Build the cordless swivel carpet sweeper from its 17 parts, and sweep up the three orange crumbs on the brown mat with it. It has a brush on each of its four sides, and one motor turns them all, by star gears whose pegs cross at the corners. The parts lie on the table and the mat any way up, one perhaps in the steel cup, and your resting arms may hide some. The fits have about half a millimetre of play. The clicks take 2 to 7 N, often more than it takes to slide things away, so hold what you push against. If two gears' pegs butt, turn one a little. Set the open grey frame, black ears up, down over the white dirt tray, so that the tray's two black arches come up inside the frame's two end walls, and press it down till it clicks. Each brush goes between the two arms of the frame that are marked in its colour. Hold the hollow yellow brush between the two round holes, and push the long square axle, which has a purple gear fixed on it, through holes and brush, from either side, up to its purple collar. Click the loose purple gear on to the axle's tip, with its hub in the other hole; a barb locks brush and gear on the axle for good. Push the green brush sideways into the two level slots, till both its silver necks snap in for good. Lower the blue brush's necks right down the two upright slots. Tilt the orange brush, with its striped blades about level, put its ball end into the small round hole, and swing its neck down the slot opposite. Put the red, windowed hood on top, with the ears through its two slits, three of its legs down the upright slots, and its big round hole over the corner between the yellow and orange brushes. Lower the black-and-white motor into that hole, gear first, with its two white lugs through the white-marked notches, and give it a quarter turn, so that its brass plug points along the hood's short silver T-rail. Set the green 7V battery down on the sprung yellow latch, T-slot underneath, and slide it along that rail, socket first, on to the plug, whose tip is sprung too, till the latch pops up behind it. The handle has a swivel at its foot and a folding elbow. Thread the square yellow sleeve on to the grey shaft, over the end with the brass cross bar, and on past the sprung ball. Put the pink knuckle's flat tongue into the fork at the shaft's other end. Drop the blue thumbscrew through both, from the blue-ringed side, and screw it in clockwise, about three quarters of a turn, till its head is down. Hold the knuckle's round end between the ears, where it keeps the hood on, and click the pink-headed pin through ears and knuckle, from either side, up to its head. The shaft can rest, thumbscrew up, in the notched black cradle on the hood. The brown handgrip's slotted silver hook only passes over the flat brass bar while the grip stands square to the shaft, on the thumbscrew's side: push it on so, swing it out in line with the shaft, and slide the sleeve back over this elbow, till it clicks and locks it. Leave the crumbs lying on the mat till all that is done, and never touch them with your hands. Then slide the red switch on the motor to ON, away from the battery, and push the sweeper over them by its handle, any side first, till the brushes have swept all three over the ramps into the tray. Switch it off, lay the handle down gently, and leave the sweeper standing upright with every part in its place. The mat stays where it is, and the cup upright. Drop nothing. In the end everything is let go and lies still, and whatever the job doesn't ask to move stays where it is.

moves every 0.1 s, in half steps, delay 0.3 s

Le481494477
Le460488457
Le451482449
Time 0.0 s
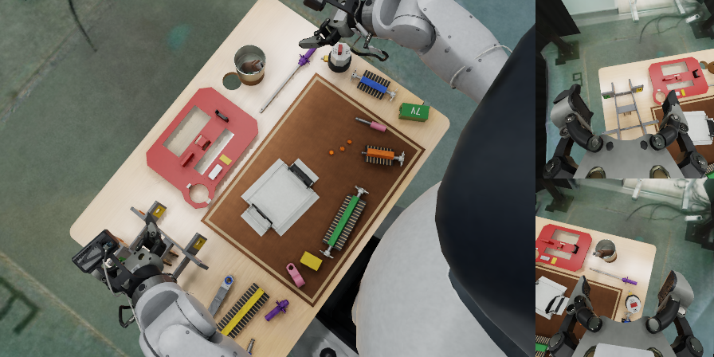C580 R522725375425559531537499593121e621685298 L430720258443556560572499569121e527683171

Le448480452
Le445476454
Le443474459
Le444472463
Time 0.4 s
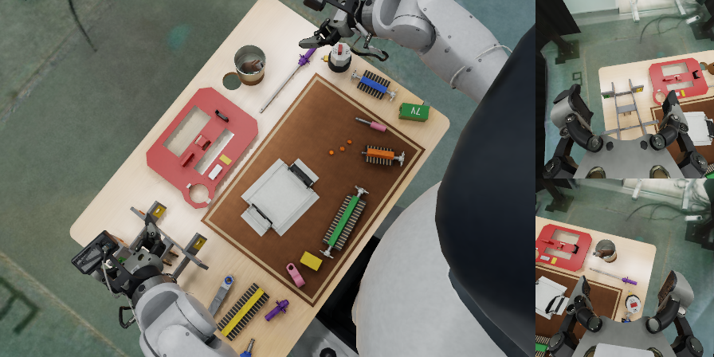C580 R522725375425559531537499593121e621685298 L429720257443556560571498570121e520681164

Le442468467
Le440466471
Le440464474
Le440460479
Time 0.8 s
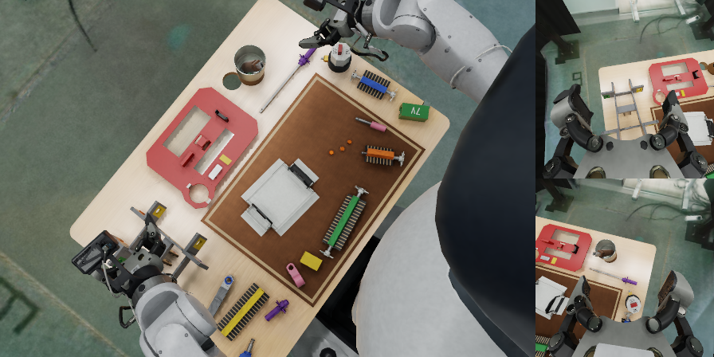C580 R522725375425559531537499593121e621685298 L430720257443556560571498570121e509675155

Le441458484
Le442458488
Le441456491
Le441454497
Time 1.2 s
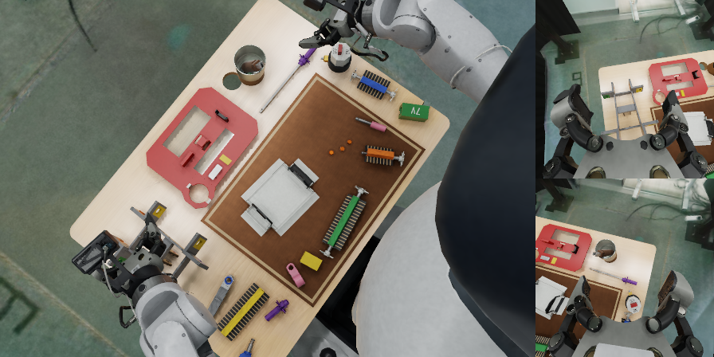C580 R522725375425559531537499593121e621685298 L430720257443556560571498570121e497668150

Le442452501
Le443450505
Le446450510
Le447450514
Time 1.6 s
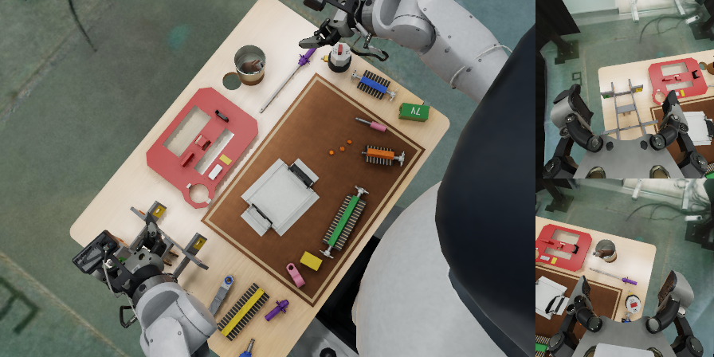C580 R522725375425559531537499593121e621685298 L430720258443556560571498570121e485659149

Le448448519
Le451448522
L497498500e453448528
L497496500e456448531
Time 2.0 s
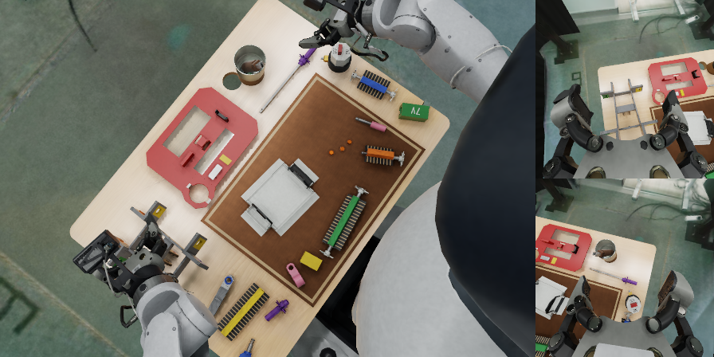C580 R522725375425559531537499593121e621685298 L430721258443556560572497570121e475649151

L496496501e458446534
L496496501e460448540
L497496503e464448545
L497496503e468450546
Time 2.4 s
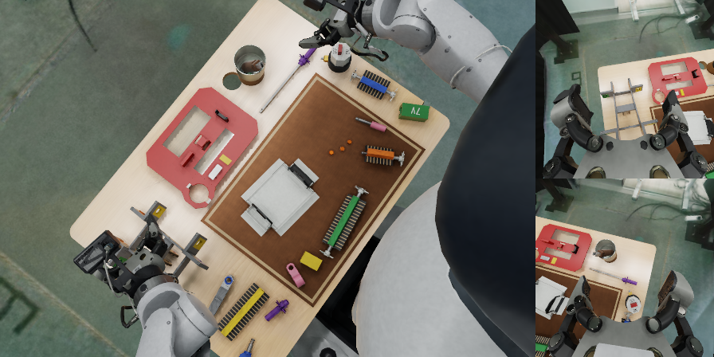C580 R522725375425559531537499593121e621685298 L430721257443556560571498570121e466639157

L498496504e471452550
Le474452554
Le479454556
Le483456558
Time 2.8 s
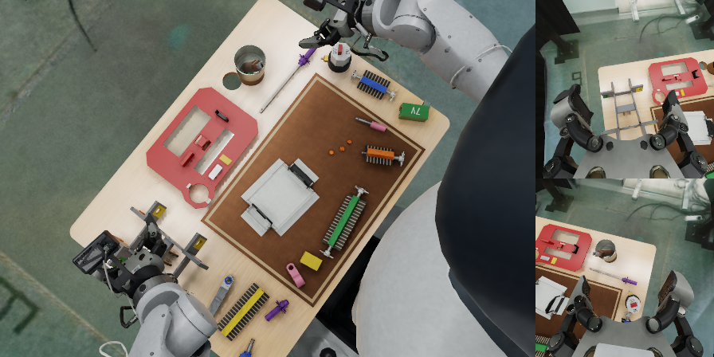C580 R522725375425559531537499593121e621685298 L430720257443556560571498570121e459629165

Le485458561
Le489460563
Le493462565
Le496470552
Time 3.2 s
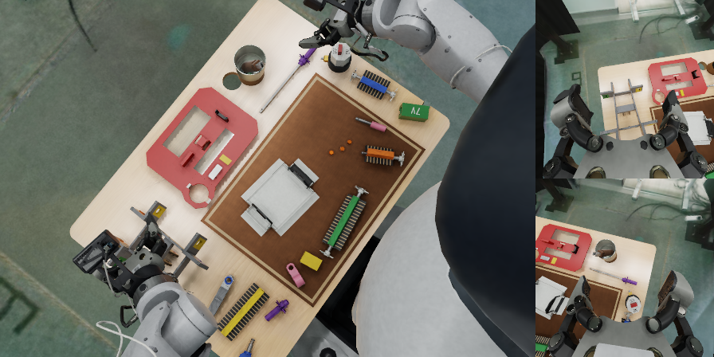C580 R522725375425559531537499593121e621685298 L430720258443556560571497570121e455621175

hold
hold
hold
hold
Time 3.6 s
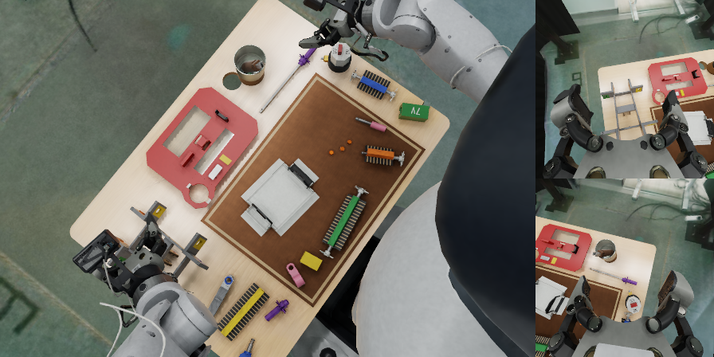C580 R522725375425559531537499593121e621685298 L430720258443556560572498570121e453614187

Re519488520
Re537476539
R504504499e546468550
R504504499e543464553
R504504499e538460554
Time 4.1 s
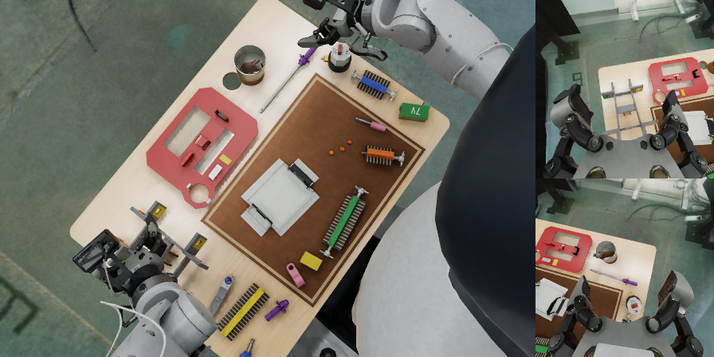C580 R522724375425558531538500593121e623683300 L430720258443556560572498569121e453613188

R504504499e534458555
R503506497e530456556
R503506497e524452555
R504504499e520450556
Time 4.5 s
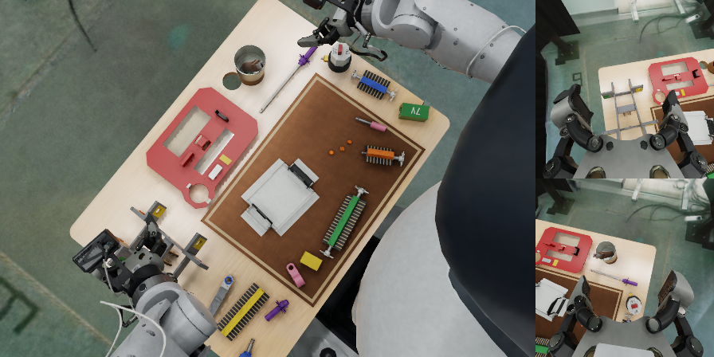C580 R522724376425558531538500592121e631676311 L430720258443556560572499569121e453613188

R504502502e514448555
Re509448555
Re503446554
Re500444554
